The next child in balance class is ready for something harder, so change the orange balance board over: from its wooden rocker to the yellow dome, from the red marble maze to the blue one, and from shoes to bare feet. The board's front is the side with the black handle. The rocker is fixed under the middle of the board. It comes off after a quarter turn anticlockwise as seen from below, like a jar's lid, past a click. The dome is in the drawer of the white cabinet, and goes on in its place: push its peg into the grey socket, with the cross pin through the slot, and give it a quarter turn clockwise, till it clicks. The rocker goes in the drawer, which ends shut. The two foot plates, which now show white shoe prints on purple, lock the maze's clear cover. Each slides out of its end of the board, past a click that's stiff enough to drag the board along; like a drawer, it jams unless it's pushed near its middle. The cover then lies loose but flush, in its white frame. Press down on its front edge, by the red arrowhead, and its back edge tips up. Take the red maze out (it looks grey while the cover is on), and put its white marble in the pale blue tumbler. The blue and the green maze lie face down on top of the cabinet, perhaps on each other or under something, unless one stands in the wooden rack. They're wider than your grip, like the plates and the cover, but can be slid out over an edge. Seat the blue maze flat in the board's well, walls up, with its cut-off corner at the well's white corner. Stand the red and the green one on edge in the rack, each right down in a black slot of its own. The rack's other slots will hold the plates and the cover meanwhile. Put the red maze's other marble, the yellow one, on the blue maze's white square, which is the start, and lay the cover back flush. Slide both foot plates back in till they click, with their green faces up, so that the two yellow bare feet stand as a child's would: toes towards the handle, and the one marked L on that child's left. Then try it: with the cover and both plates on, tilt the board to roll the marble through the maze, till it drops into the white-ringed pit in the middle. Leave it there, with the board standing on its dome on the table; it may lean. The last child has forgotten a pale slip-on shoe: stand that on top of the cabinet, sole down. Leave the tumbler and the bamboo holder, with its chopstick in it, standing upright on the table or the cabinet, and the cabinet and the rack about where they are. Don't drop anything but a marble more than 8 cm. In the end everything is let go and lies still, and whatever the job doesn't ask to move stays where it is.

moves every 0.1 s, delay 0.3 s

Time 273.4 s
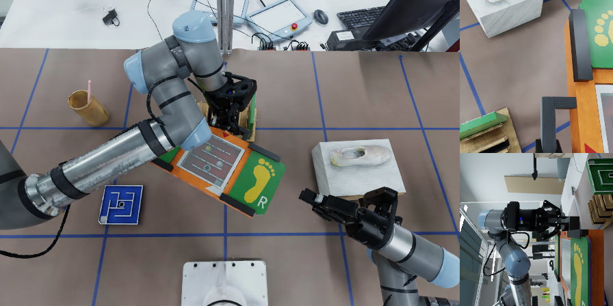C569 R545631276412499548498600499022 L505658330528594478455493411016

L497511496500495500490
L496514495501493500490
L496518492501491500490
L496520491501490500490
L496519491500491500490
L495521491500490500490
L495521491500490500490
L496520491500490500490
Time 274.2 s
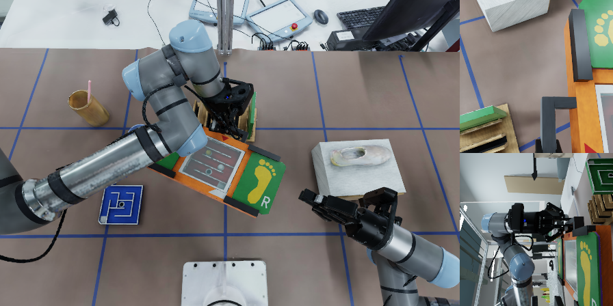C569 R545631276412499548499600499022 L504662329529594481462493408016

L496521491500490500490
L496521491500490500490
L496520491500490500490
L495521491501490500490
L495521490501490500490
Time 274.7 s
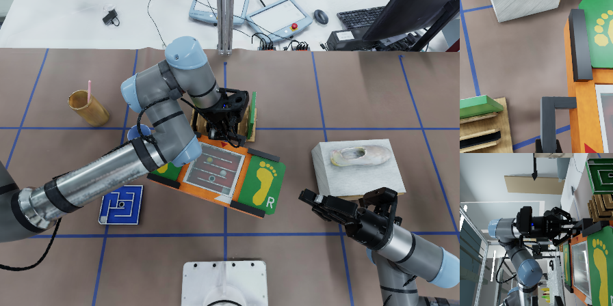C569 R545631276412499548499600499022 L502668327531594485472494404016

L495520491501490500490
L495520491500490500490
L495521491500490500490
L496520491500490500490
L496521491500490501490
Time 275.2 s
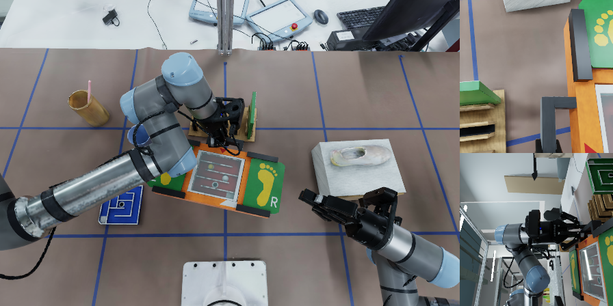C569 R545631276412499548499600499022 L501674325532594489482494402016

L496521490501490501490
L496520491501490500490
L496520491501490500490
L496521491500490500490
L496519491500491500490
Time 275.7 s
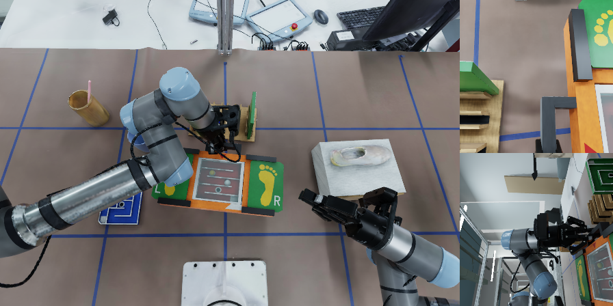C569 R545631276412499548498600499022 L499680323532594492493494400016

L496520491500491500490
L496522492500492500490
L497518494500494500490
L498517495500495500490
L498516496500497500490
